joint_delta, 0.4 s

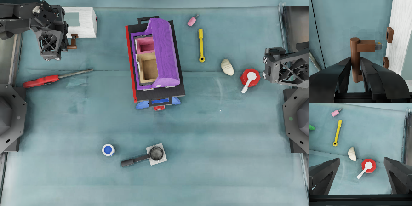R joints 14 -34 37 -44 90 93, 100 -269 270, 69 13 -71, 18 -98 0, 65. L joints 49 0 42 -2 45 -130, 217 277 44, 2 -2 -100, 100 2 1, 11. Camera -155 2 783, 26 0 -97, 1 -100 0

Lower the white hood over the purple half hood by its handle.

R500500500500500500501 L504518508497494503489
